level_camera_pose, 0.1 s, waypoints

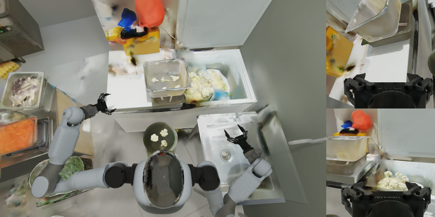R 472 1041 287, -35 25 90, 93 1 36, 102. L -325 985 450, 47 64 61, 28 54 -79, 102. Camera 1212, 1 93 37, 100 -1 0
R618760322465525590593501536102 L419746363547564561528554421102

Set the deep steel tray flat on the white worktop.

L441741374551568552487566426102
